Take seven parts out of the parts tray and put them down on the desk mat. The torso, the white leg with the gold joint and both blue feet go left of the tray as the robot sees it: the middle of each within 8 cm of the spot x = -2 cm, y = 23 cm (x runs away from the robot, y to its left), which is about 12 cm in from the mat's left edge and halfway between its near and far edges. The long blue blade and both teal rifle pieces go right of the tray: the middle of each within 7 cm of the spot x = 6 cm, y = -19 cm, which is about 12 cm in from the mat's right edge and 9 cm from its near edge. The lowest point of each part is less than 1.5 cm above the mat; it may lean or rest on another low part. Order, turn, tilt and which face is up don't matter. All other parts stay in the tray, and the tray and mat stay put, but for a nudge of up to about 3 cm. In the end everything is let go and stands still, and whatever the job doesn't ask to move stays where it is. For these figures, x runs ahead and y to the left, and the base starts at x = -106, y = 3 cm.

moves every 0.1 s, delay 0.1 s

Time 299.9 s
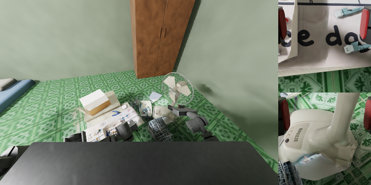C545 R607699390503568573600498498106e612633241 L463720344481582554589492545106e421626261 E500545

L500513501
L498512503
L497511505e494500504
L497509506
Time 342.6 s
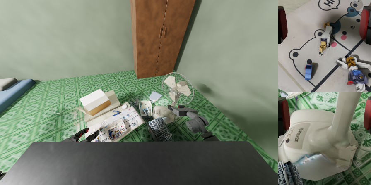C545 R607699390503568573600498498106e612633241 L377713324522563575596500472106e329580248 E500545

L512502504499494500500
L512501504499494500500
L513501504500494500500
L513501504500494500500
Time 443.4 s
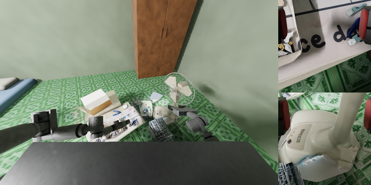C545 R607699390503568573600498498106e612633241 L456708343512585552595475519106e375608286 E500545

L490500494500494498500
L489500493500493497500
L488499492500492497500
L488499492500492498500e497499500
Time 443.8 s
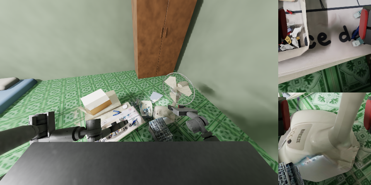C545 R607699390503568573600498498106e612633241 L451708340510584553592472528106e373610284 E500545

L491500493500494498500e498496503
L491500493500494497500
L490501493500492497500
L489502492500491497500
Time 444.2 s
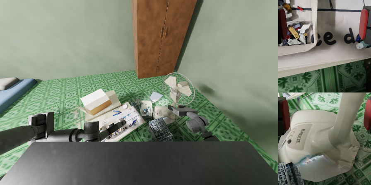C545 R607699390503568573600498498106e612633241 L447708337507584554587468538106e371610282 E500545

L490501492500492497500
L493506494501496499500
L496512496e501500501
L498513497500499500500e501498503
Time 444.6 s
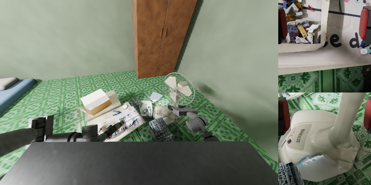C545 R607699390503568573600498498106e612633241 L442710334504583555582466545106e371612279 E500545

L498509497
L501509498
L501513499
L501513498
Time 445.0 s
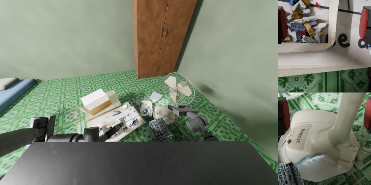C545 R607699390503568573600498498106e612633241 L441714333503584555582467546106e371612279 E500545

L503508495
L505504492e505501503
L506501491e506500504
L506500492
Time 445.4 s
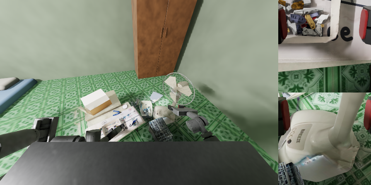C545 R607699390503568573600498498106e612633241 L444718330504584555582466546106e373613279 E500545

L504500494
L504500495
L504500494
L504500494
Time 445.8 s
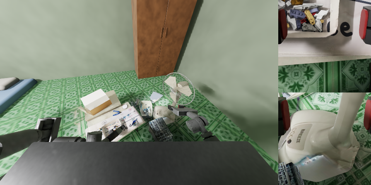C545 R607699390503568573600498498106e612633241 L445717328503583555582466546106e375614279 E500545

L502500496
L502500496e503498505
L503500496e504498505
L504500495
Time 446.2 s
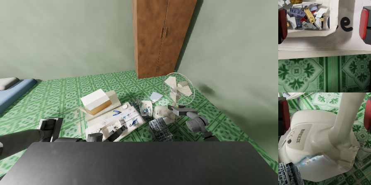C545 R607699390503568573600498498106e612633241 L446717326504583555582466546106e376615279 E500545

L501500497
L501500499
L502500498
L501500498
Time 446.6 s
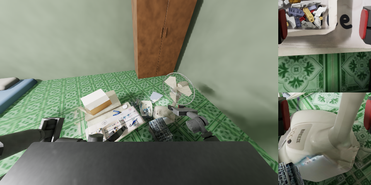C545 R607699390503568573600498498106e612633241 L447717325504583555582466546106e377615279 E500545

L501500498
L499500499e500496506
L497500500e499494507
L497500500
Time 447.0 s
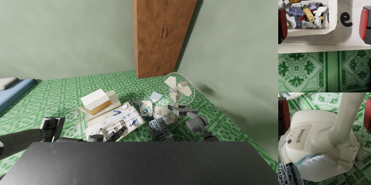C545 R607699390503568573600498498106e612633241 L447717324504583555582466546106e378615280 E500545

L497500500
L496499500
L496499501
L497500500
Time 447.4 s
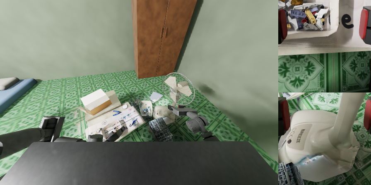C545 R607699390503568573600498498106e612633241 L446717324504583555582466546106e377614281 E500545

L497500500
L496500500e498494507
L497499500e499493508
hold
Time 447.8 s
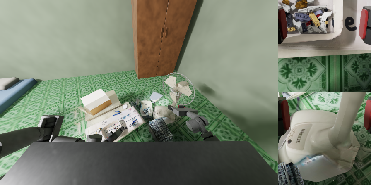C545 R607699390503568573600498498106e612633241 L444717324503583555582466546106e376613282 E500545

hold
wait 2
L500503503
L501505506
L501505507
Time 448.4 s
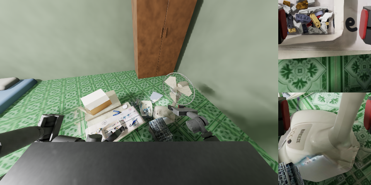C545 R607699390503568573600498498106e612633241 L444718325503583555582466546106e376612283 E500545

L500504505
L500505503
L501506502
L501505502
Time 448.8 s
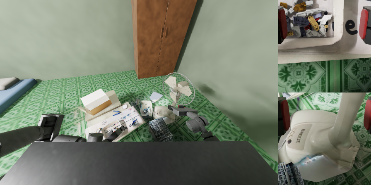C545 R607699390503568573600498498106e612633241 L444720327503583555582466546106e376612283 E500545

L500504502
L500503501e501497504
L500504501e501497504
L500502501
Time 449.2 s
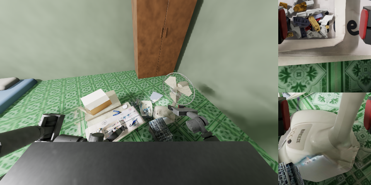C545 R607699390503568573600498498106e612633241 L444721328503583555582466546106e376612283 E500545

L500501500
L500502500
hold
hold
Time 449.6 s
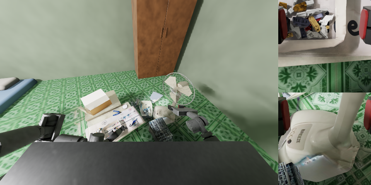C545 R607699390503568573600498498106e612633241 L444722328503583555582466546106e376611283 E500545

L499500499
L497500498
L496500498
L499500499
L498500499
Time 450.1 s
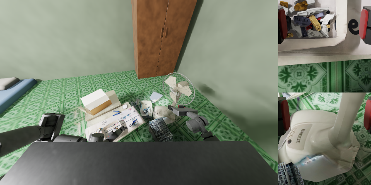C545 R607699390503568573600498498106e612633241 L443722327504584555582466546106e376611283 E500545

L497500498
L497500497
L497500497
L498500499e500496504
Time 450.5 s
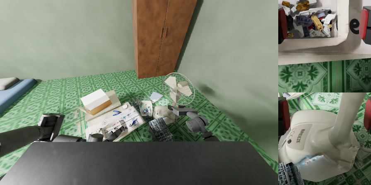C545 R607699390503568573600498498106e612633241 L443722326504583555582466546106e375611283 E500545

L498500499e500496505
L498500498
hold
hold
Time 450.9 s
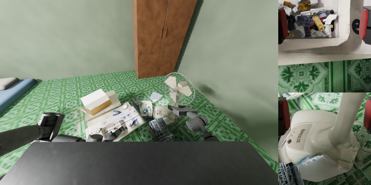C545 R607699390503568573600498498106e612633241 L442722326504583555582466546106e375610284 E500545

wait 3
L500499500
L499499499
L497499498
L497500498
L498500499
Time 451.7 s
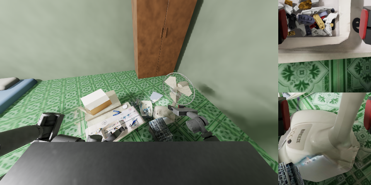C545 R607699390503568573600498498106e612633241 L441722325504584555582466546106e374610284 E500545

L498500499
L498500498
L497500498
L497500498e499496504
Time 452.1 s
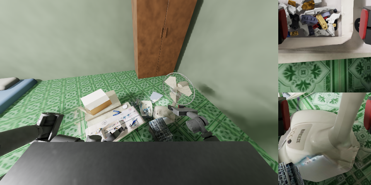C545 R607699390503568573600498498106e612633241 L441722324504584555582466546106e374610284 E500545

L497500498e500496505
L497500499
L498500499
hold
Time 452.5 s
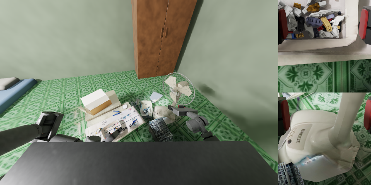C545 R607699390503568573600498498106e612633241 L439722324504584555582466546106e373609285 E500545

hold
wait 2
L503499503498501499500
L505497506497501498500
L504497505
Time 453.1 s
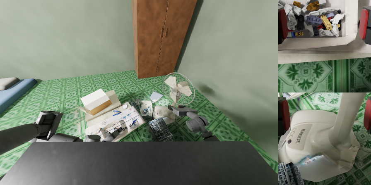C545 R607699390503568573600498498106e612633241 L439722324505585553582466546106e372608286 E500545

L504500504498501499500
L504502504497502498500
L504502504496502498500
L503501504
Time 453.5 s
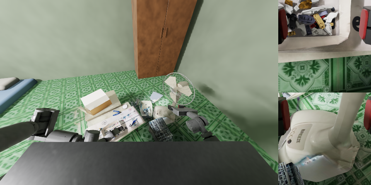C545 R607699390503568573600498498106e612633241 L441721326508586550582466546106e370604287 E500545

L501502502
L500503500
L500502500e502497504
L500501500e502496505
